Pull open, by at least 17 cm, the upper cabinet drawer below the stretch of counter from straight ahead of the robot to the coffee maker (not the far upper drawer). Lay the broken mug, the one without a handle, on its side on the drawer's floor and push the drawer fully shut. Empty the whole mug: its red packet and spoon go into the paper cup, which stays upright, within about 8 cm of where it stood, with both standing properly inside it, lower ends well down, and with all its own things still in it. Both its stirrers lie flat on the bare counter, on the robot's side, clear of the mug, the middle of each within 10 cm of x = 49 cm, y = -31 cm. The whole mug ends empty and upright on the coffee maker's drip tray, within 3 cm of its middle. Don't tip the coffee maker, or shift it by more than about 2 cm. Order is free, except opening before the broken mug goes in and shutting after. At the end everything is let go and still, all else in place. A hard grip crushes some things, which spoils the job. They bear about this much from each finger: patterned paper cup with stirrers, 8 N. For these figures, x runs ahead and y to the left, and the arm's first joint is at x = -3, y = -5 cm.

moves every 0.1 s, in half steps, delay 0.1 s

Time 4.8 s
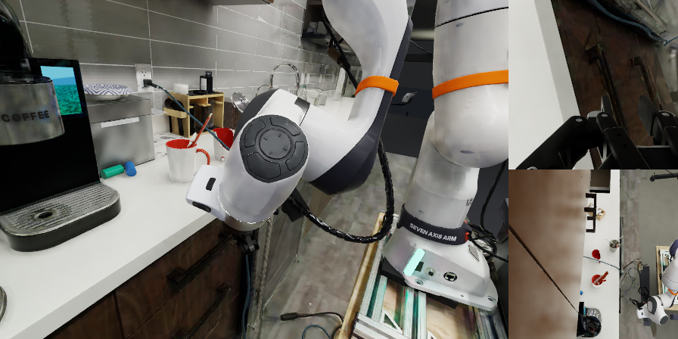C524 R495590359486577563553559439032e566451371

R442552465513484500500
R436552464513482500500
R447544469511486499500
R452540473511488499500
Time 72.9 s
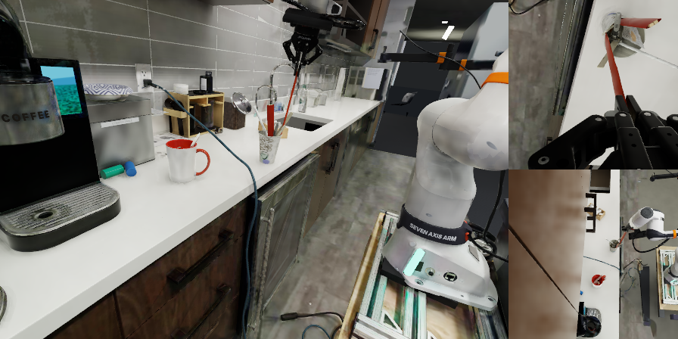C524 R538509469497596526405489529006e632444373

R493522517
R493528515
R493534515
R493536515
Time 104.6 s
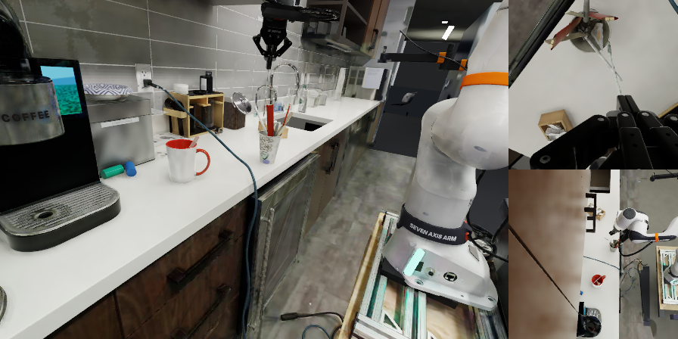C524 R514507475499597523401502486002e604441378

R495530503501508498498
R499528504502506501498
R499520504502506501498
R499520502503506503498
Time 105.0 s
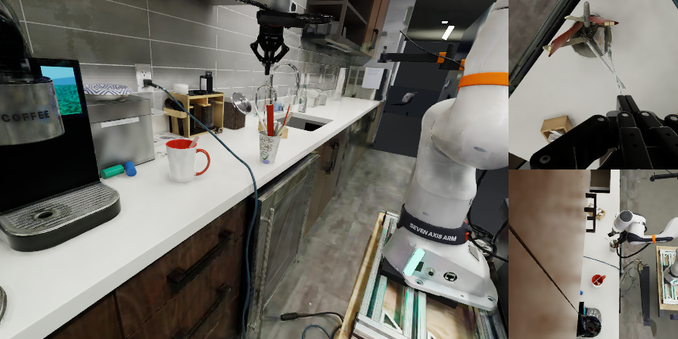C524 R513510475502598522401505488002e601441379

R498520501503504503498
R498524501503504505498
R498526501505504506498
R495528503505504506498
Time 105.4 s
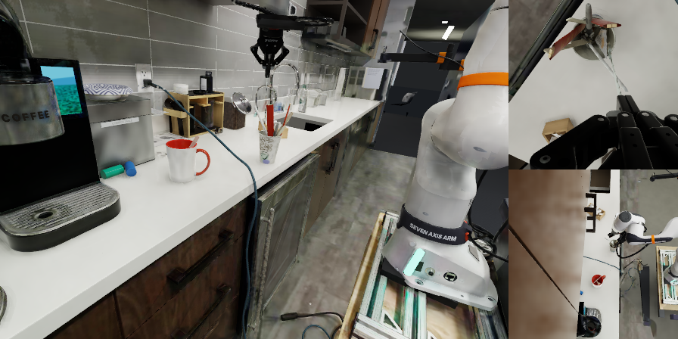C524 R514513475503598521401505488002e601441379

R496522501505504506498
R496516501505504506498
R495510503505502506498
R495508503505502506498
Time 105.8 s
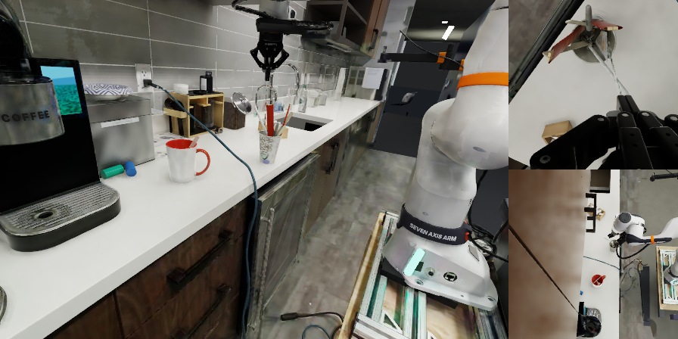C524 R514514475503598521401506488002e601441379

R495506503505502506498
R495506503505502506498
R496506501505502504498
hold
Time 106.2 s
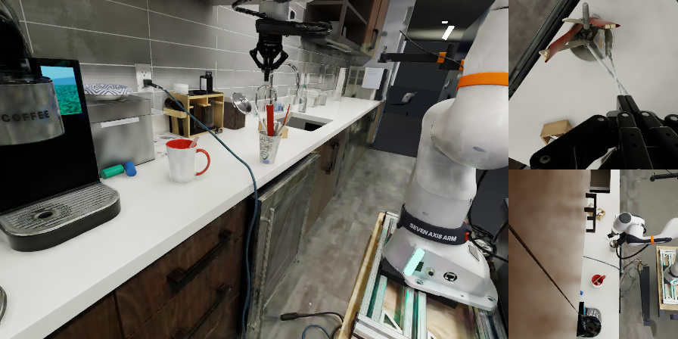C524 R513516475501597522401504489002e601441379

hold
R505496497
R505494497
R503494497
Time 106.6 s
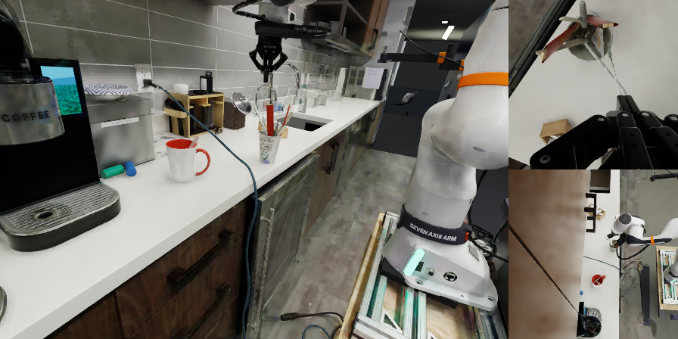C524 R513516475501597523401504490002e601441379

R503496497
hold
hold
hold
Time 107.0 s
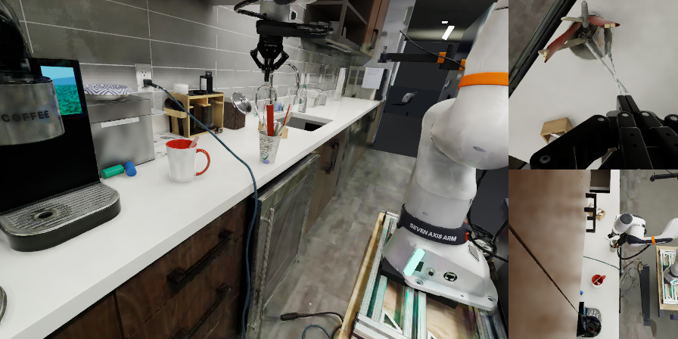C524 R514515475501597524401503489002e602441378

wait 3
R498508501
R496516501
R496522501
R495526503
R497528503
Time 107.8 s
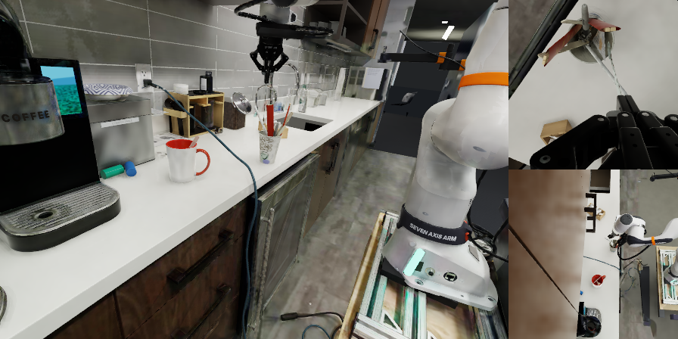C524 R514517474501597523401504489002e602441378

R496530505
R496532507500502500498
R495534509501504498498
R495538511501504496498
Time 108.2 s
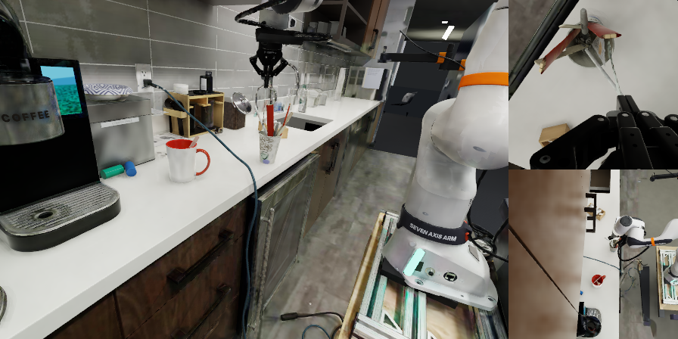C524 R514521474501597523401504490002e602441379

R493542515500506494498
R491544514500506492498
R491546516500508492498
R489546515502508492498
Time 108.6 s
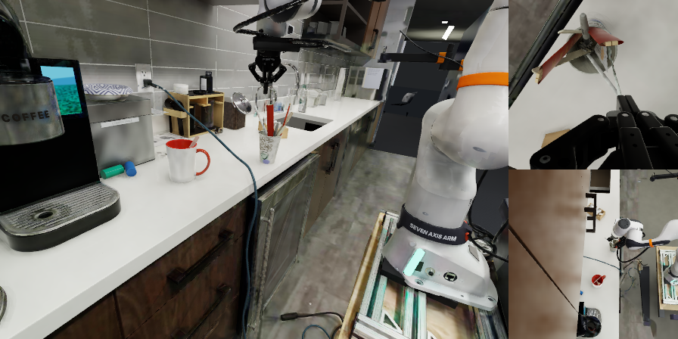C524 R513528474505597523401507493002e598441380

R489546515502508492498
R491546516502506492498
R491546516502506492498
R495546517502504494498
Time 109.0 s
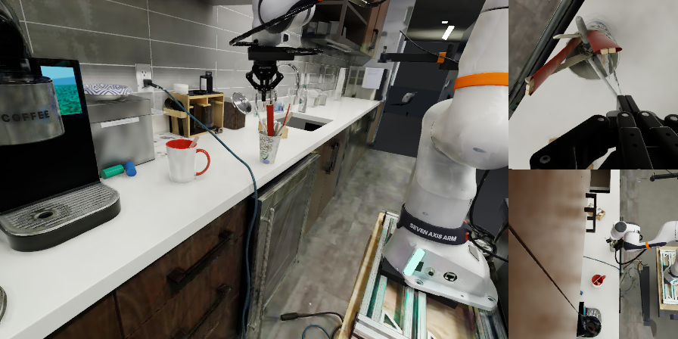C524 R513533474509597523401510496002e595442381

R497542516501504496498
R498538514
R500526515
R502522515
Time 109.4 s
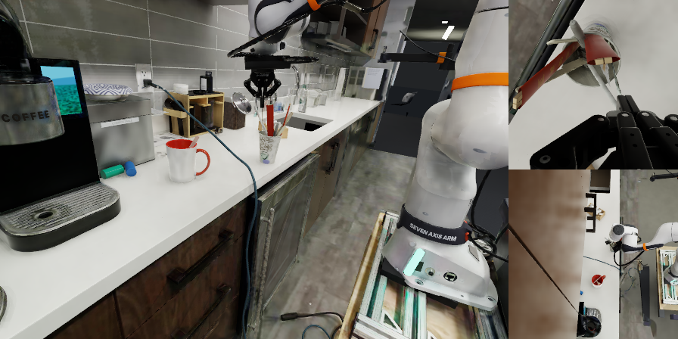C524 R512539475511597523401512497002e592443382

R504520516501502498498
R504522516
R503526518
R503526518
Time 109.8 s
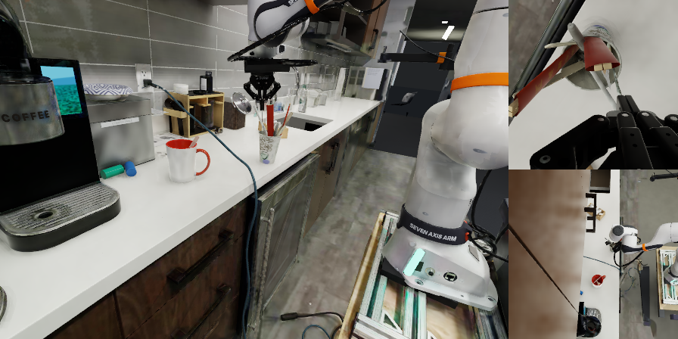C524 R512541474511597523401512497002e591443382

R503522518
R503514518
R503510518
R503506518
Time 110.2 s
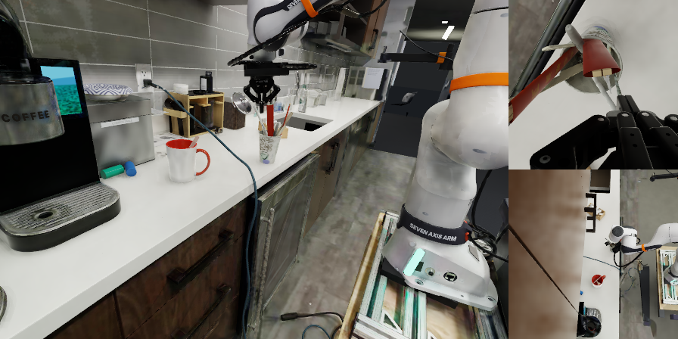C524 R512542475511597523401512497002e591443383

R503506518
R504506516
R502506515
R499504510
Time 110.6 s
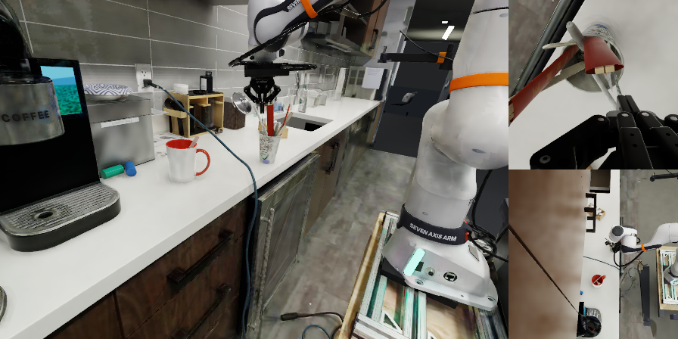C524 R513543476511597523401512498002e590443383

R498502508
R497498503
R497496503
R498496501
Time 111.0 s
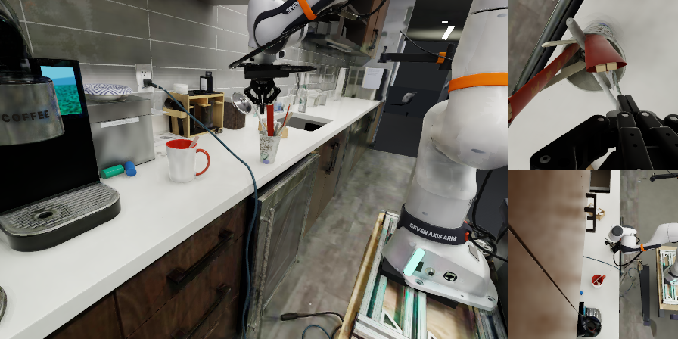C524 R513543477511597524401512498002e590443383

hold
hold
hold
hold
R501500498499500498522
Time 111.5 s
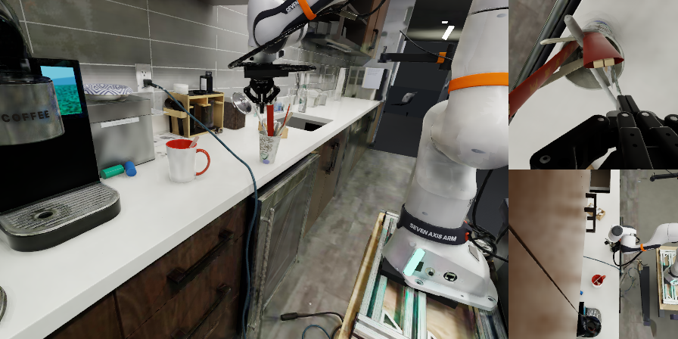C524 R513543477511596524401512498002e589444383

R501500498499500498522
R501498498499500498520
R503500497499500498510
R503500497
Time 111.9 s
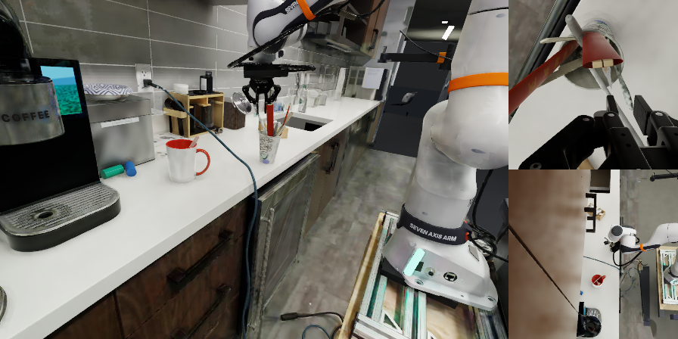C524 R512543477512596524401512498025e589444383

R503500497
R501498496
hold
hold
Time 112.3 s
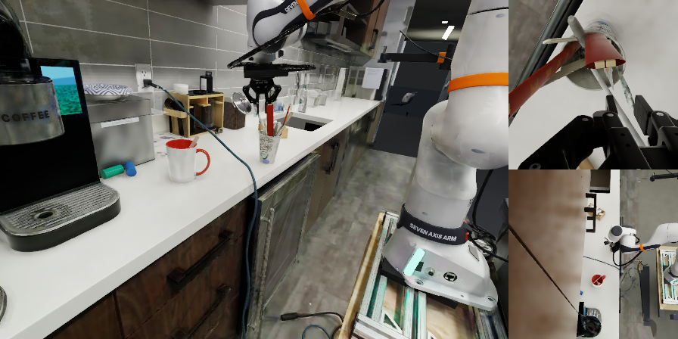C524 R513543477512596523401513498024e589444383

hold
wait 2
R503462497506500506500
R506422494513500512500
R504400480518496516522
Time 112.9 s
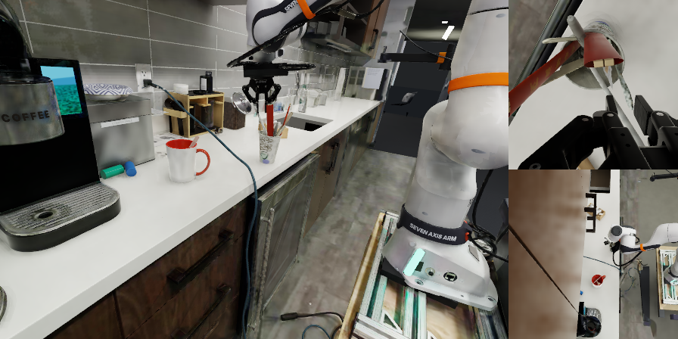C524 R512538478511596526401512497025e592443382

R505392462519492520522
R491426441510478516519
R477468426501468509510
R461502421493458502500
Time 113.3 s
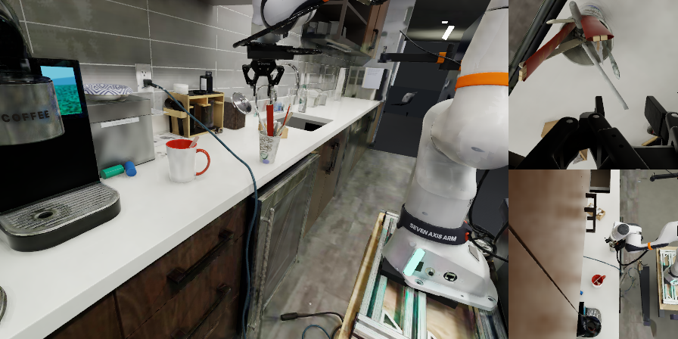C524 R509526472502595531401507486046e599441379

R449520421490452497500
R439526425489450496500
R436526428487448496500
R435524432487448496500
